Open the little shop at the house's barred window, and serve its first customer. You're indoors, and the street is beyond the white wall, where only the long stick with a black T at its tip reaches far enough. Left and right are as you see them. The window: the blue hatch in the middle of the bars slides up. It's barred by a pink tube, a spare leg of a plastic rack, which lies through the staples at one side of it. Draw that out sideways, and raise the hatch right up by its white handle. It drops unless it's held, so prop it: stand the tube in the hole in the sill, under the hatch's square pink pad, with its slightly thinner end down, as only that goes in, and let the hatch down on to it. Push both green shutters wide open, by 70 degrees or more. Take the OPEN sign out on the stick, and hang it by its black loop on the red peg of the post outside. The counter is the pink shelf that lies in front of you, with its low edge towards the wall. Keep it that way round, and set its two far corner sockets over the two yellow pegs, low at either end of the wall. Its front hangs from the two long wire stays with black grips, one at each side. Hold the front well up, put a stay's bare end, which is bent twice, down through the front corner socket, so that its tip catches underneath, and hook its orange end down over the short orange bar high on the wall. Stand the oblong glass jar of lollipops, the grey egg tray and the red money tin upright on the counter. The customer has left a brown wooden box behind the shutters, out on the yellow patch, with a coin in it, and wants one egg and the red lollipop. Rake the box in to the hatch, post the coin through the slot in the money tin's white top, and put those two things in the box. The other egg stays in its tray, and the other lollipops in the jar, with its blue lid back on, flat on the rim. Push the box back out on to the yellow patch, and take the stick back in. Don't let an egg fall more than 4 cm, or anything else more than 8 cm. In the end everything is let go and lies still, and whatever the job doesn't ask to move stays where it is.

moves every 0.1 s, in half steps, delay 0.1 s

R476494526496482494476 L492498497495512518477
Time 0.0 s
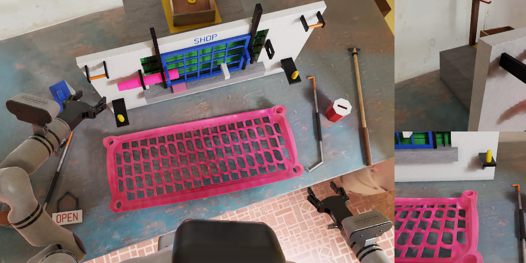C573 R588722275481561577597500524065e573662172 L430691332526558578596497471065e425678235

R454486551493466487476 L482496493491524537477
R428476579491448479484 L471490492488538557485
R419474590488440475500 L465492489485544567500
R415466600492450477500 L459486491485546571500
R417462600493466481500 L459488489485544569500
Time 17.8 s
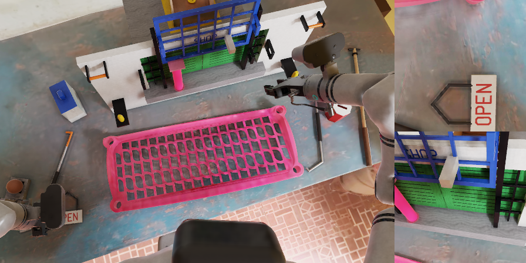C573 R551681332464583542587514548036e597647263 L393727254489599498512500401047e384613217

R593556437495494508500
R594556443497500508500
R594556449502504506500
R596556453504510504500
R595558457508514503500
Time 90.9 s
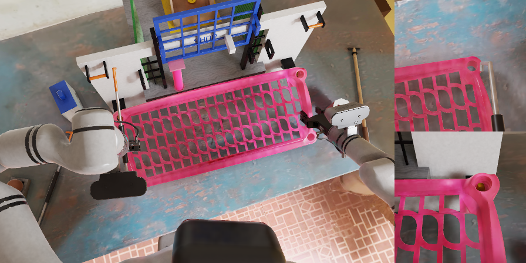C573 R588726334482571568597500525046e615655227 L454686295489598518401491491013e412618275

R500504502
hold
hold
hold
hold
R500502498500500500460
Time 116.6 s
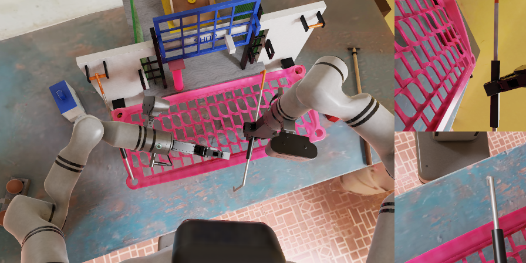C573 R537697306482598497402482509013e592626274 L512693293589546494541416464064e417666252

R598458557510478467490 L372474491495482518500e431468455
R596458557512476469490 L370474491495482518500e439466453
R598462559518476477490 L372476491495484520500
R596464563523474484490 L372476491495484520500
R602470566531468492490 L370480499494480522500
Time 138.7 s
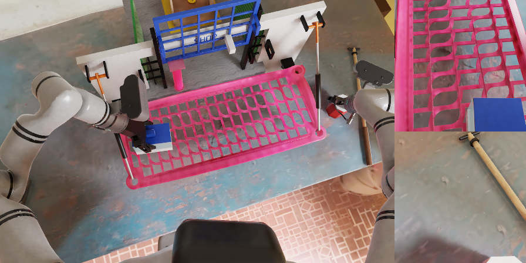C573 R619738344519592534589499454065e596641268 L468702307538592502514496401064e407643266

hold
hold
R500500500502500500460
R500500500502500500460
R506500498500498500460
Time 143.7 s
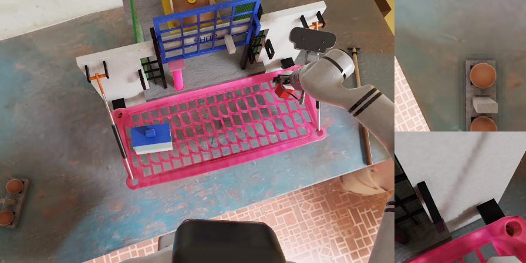C573 R565702347507592538598500482056e592622274 L355712259501600502599500485064e386633215

R500512500498498502490
R500526500494498504490
R498536496494500506490
R490536495494502506490
R494526496
R494514496
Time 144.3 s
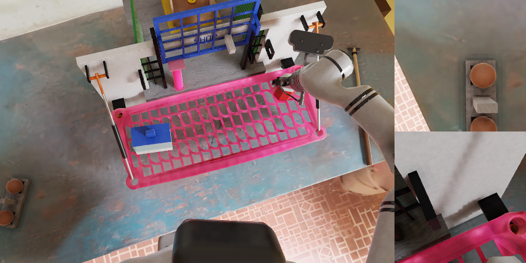C573 R566708348505593535598501483056e591624275 L355712259500600502599500485064e386633215

R494506498
R496506496
R498504496
R498504496
R498504496
R498504496
R496506496
R498504496
R498504496500500500514 L501516512500500500486
R498504496500500500509 L504534524500500500486
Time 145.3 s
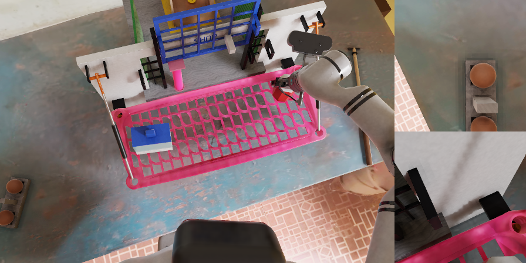C573 R565709348505593535598501483056e590625275 L355712259500600502599500485062e386633216

R498504496500498500508 L507552537502500500491
L509562543
L508554529
L507540517
L502534504
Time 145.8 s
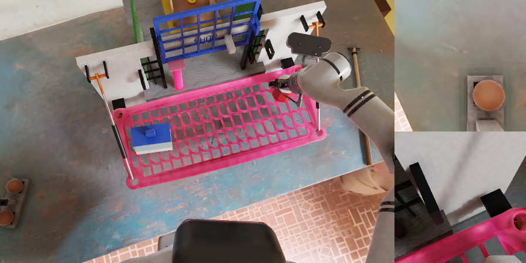C573 R565709347504593535599502483064e591625275 L356725266500600503599500486050e387640222

L502536504
L500528504
L502520504
L500510502
L502504500
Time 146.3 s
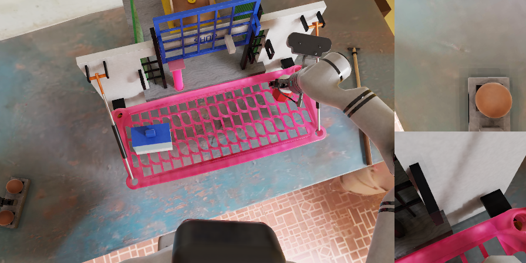C573 R565709347504593535599502483064e591625275 L356731267500600503599500486050e388643223

hold
hold
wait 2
L500500500500500500460
L500500500500500500460
L500500500500500500461
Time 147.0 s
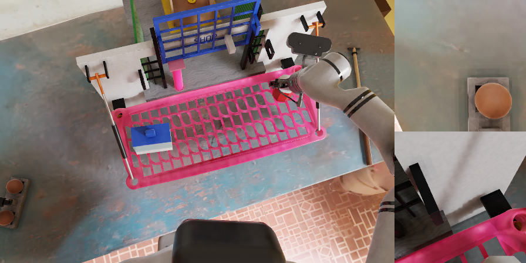C573 R565709347505593535599502483064e591625275 L357732267500600503599500485034e388643223

L500500500500500498471
L500500500500500498471
L500500500500500500471
hold
hold
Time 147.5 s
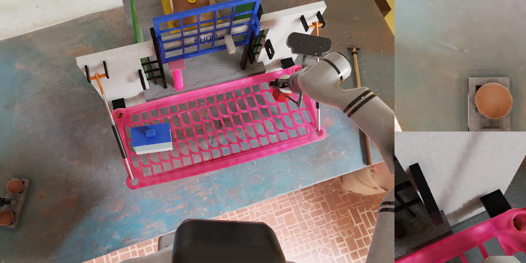C573 R565709347505593535599502483064e591625275 L357732267500600503599500485030e388643224

hold
hold
R499474490 L500474500
R497448480 L500448500
R490430449498490522500 L520424505
R482426420497476544500 L542418507
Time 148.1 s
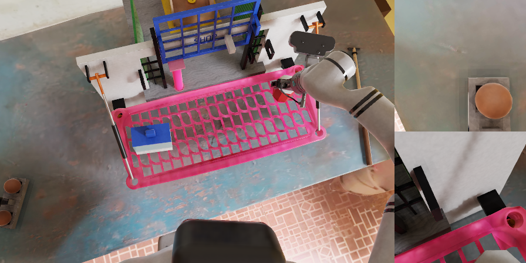C573 R565705345505593535599501483064e593622274 L357728267501600502599500485030e388641223

R510446392498472556500 L570430509500506500490
R523464381500470560500 L580442508500506500490
R568506393505484538500 L590446509500508500490
R596534417511498519500 L588446508500506500490
R611554436514504501500 L589446511500506500490
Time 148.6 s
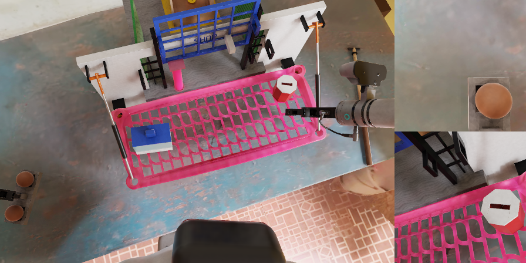C573 R570695319458584533591540512064e620624243 L377710270501600503599500483030e386636217

R616558452517510493500e520536391 L589446513500506500490
R617560464517514487500e509538402 L589446515500508500490
R619568469517516483500 L589446515500508502490
R614566472517516481500 L589444515500508502490
R616566474520516479500 L589444515502510500490e494454556
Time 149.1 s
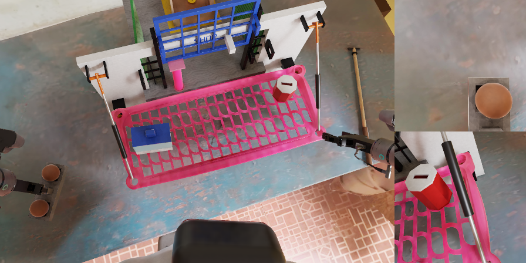C573 R599709309470582549595528512064e625632217 L401697272501600502598500480030e385632224

R618566476520518479500 L589446515502510500490e498442560
R618568476520518479500 L589446515502508502490
R618566476520518479500 L591444519502510502490
R616568476519520481500 L591444517500510502490
R586552482515516487500e457572479 L591444517502510500490e532430583
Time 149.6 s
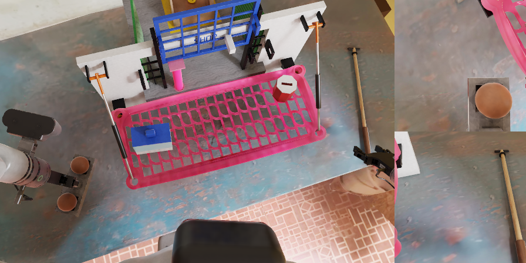C573 R630726303494575566600505504064e619644203 L424684275501600502597499476030e387621241

R555538488510514495500 L593442517502510500490e542426579
R524520496506506498500 L593442519504508500490
R506508500504504502500 L597444521504508500490
R500498506 L597448519502508500490
R500498504 L599450519502508500490
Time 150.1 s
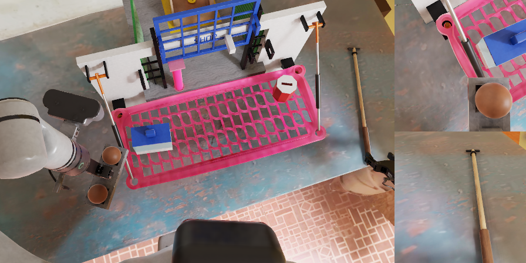C573 R640732300502571570600499498064e613654200 L445673278501600502596500473030e398608261

R500496504 L601454519
R500496504 L601456519e595456551
L603464523500500500490e597460541
L604468528502496498490
L604482536502494498490
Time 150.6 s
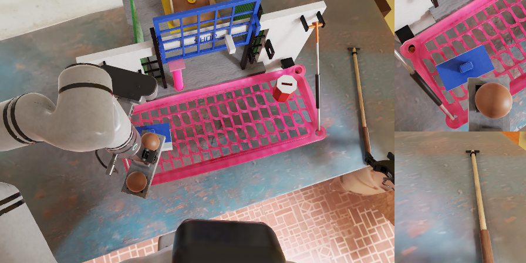C573 R640732301502571570600499498064e613654200 L472662284500600502596500472030e423598277

L599494541502490500490
L587524550500480500490
L574544554500474500490
L544568557500468500490
L526580554500468500490
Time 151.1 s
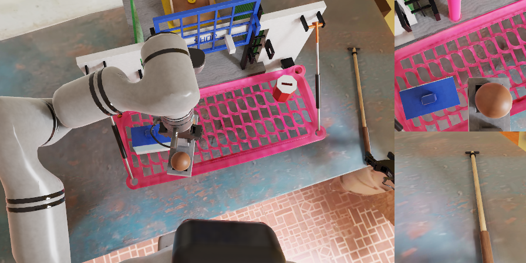C573 R640732301502571571600500497064e613654200 L491665295500600503599500487030e443599282

L508590555500466500490
L508590553500466500490
L506590555498466500490
L506592553498466500490
L503572540500474500490
